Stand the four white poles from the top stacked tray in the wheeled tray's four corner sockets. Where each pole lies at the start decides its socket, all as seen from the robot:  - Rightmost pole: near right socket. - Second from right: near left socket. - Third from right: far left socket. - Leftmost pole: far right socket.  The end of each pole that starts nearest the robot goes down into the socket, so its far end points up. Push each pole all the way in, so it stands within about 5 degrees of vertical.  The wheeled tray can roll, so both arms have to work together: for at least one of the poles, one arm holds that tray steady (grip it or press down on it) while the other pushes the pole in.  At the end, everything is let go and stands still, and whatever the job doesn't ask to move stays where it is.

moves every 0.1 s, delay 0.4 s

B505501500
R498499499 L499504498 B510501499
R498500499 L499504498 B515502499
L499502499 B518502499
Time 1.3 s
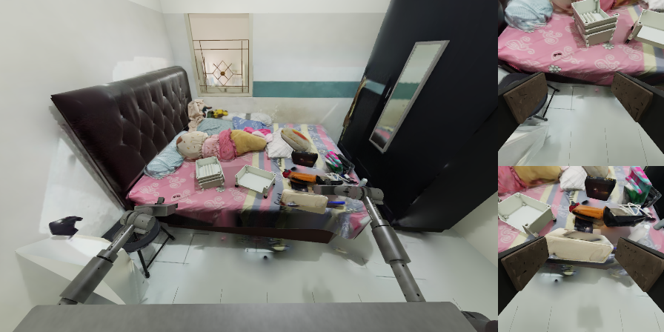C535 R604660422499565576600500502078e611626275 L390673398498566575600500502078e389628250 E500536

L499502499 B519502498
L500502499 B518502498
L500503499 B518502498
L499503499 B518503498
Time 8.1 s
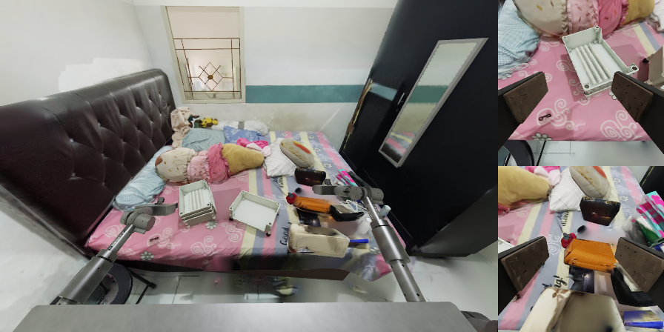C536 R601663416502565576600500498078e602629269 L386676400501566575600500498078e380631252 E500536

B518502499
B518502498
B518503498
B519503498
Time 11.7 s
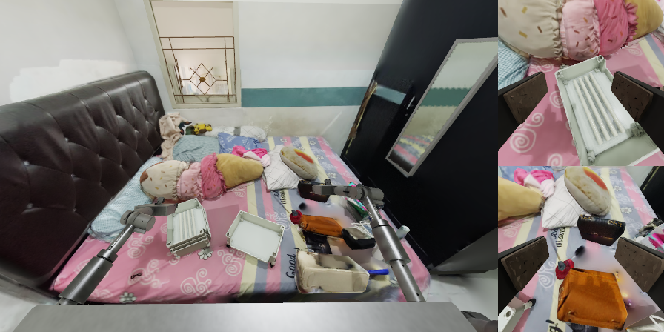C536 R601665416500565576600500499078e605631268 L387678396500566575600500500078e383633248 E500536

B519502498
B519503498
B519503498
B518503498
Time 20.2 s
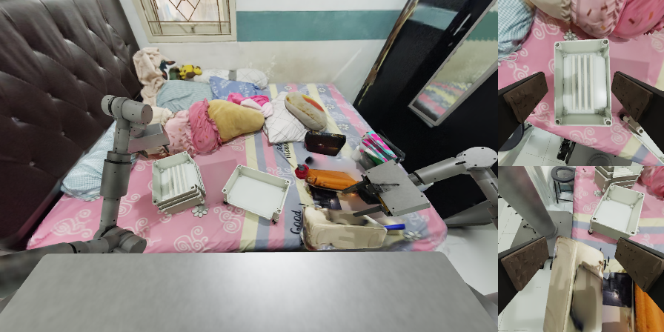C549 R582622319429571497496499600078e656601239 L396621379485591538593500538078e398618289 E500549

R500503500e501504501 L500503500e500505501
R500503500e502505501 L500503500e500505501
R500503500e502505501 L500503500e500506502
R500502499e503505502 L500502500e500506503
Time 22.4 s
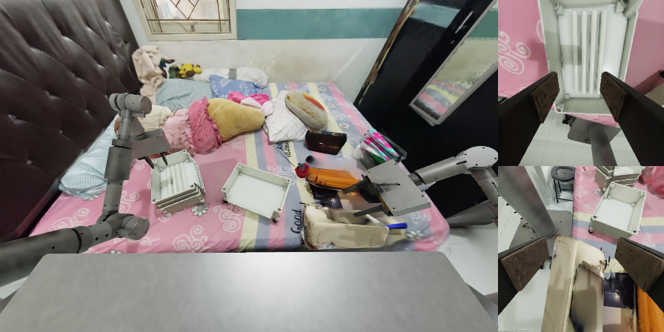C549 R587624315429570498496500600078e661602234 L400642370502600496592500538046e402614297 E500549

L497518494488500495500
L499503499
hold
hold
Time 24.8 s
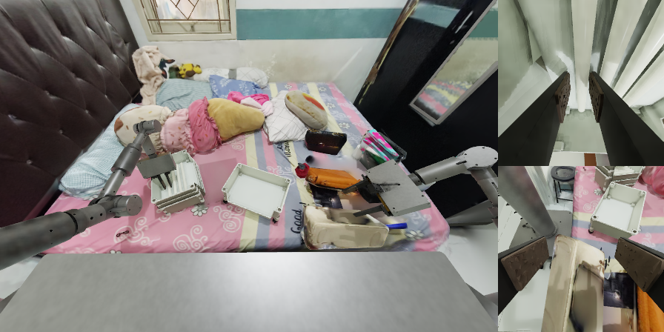C549 R587624315429570498496500600078e661602234 L398675365519591462592497538022e395610304 E500549

L500501500500500500494
L500501500500500499490
L500500500500500500491
L500500500500500500492
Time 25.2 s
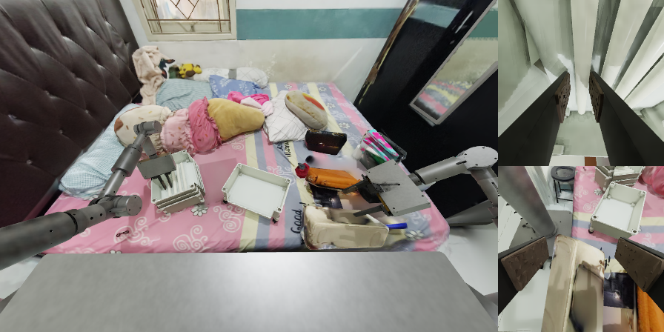C549 R587624315429570498496500600078e661602234 L398676365519591462592497538018e395610304 E500549

L500501500500500500495
L500501500500500500495
L500501500500500500504
hold
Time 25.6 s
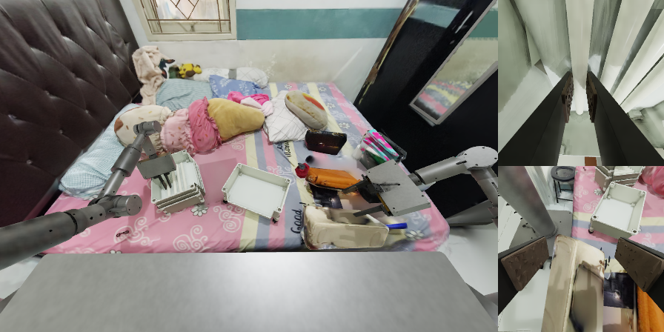C549 R587624315429570498496500600078e661602234 L397676365519591462592496538014e395610304 E500549

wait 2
L500482500
L500464500
L500451500
L500443500
L506446501502501500500
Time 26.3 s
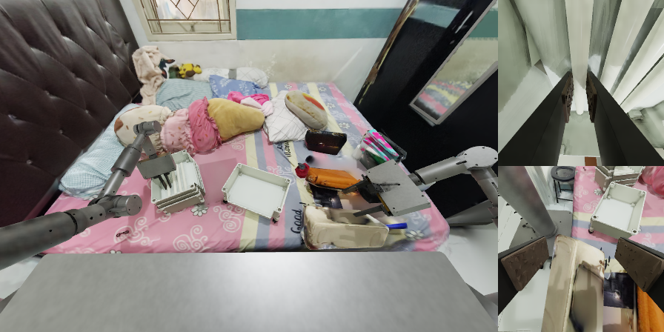C549 R587624315429570498496500600078e661602234 L397674365520590462592496538014e395609305 E500549

L511450500503502499500
L526462500507505498500
L540474500510508498500
L553485499513511497500
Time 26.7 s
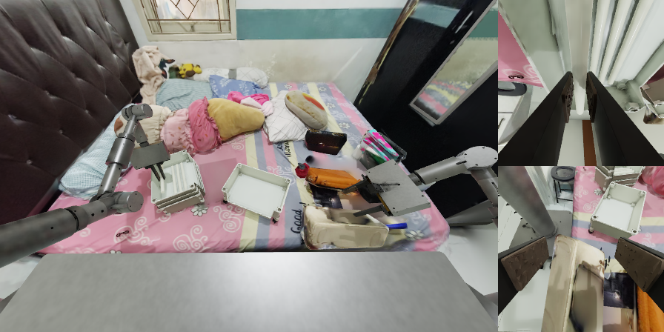C549 R587624315429570498496500600078e661602234 L397651365519591463592496538014e398608307 E500549

L563493499515513497500
L567496498515514497500
L567497498515514496500
L567496498515513496500
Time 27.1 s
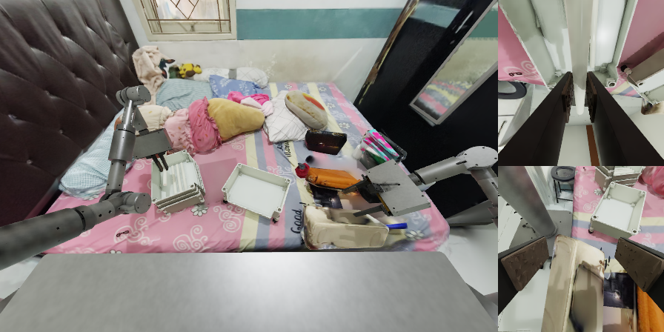C549 R587624315429570498496500600078e661602234 L413638365519595474596488526014e407609305 E500549

L566496497516513497500e515509479
L566496497516514497500e508508480
L565496497515514497500
L564497498515513496500
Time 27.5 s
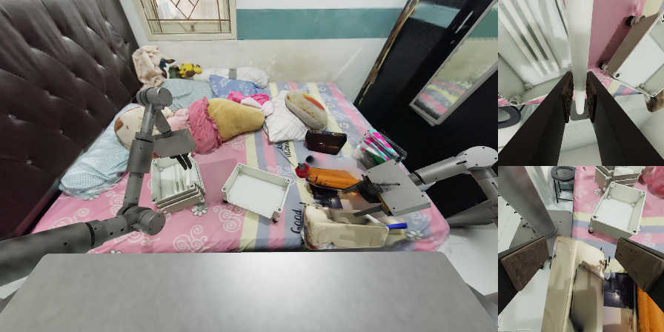C549 R587624315429570498496500600078e661602234 L446635365521598496598479499014e420613295 E500549

L567496498516514496500
L567495497516514497500e496503494
L565495498515513497500e489502502
L564496498516514497500
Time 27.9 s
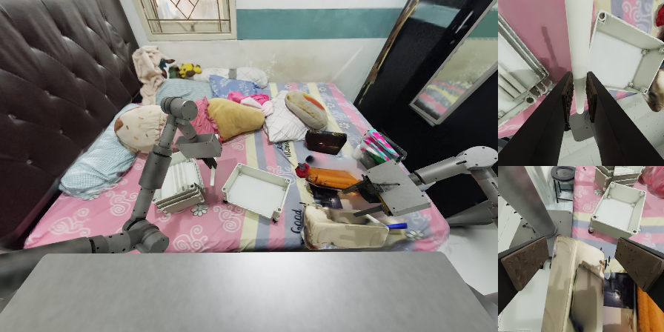C549 R587624315429570498496500600078e661602234 L474633365527595515594478474014e424615289 E500549

L565496498516513496500
L566495498515513496500e497497508
L565495497515514497500e493494517
L565495498517514497500
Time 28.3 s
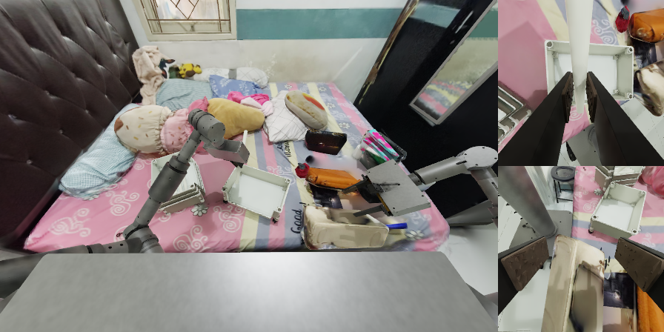C549 R587624315429570498496500600078e661602234 L499631365535589529587482453014e425615287 E500549

L563495500516513497500
L559499501513511497500e505487521
L553502504511509498500e503484526
L541510511508506499500
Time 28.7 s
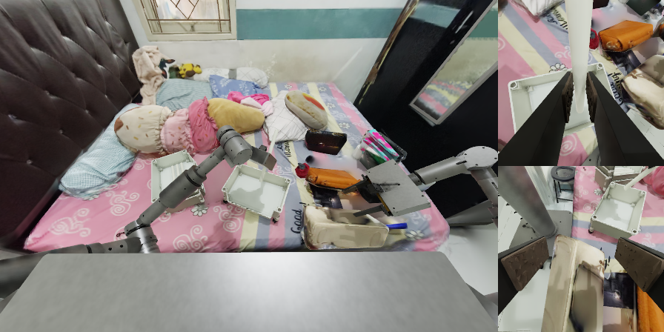C549 R587624315429570498496500600078e661602234 L527629364547578541574491434014e426613290 E500549

L529519516503502500500
L525520518e511481520
L524522519e511478522
L514511512
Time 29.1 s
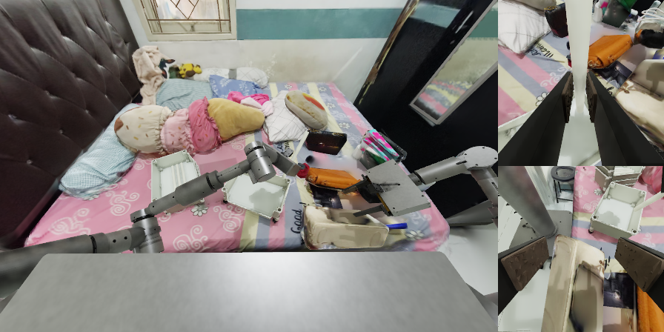C549 R587624315429570498496500600078e661602234 L550630366555569546564501423014e430608296 E500549

L504502503
hold
hold
hold
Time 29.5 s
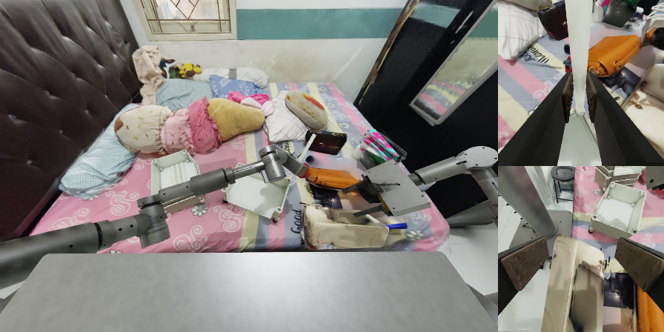C549 R587624315429570498496500600078e661602234 L558639373555570547564501423014e434602301 E500549

hold
L498504499
L497507497
L495509496
L494510495e488501506
L496510495e488498509
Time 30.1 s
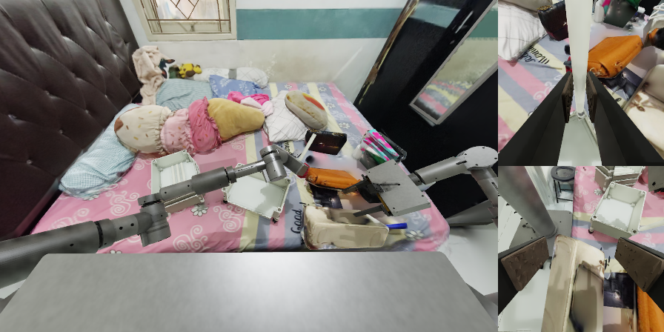C549 R587624315429570498496500600078e661602234 L559638373555569547564501423014e434602302 E500549

L497509497
L499507500
L501506501
L503505501e498494508
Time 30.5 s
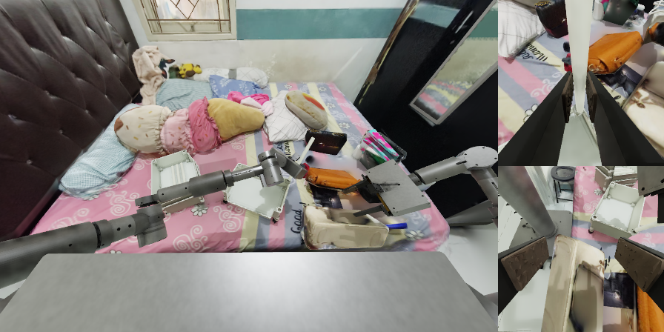C549 R587624315429570498496500600078e661602234 L557643371555570547564501423014e431602302 E500549

L503505502e498492510
L500504501502500498500
L498503499504500495500
L494503496506500492500
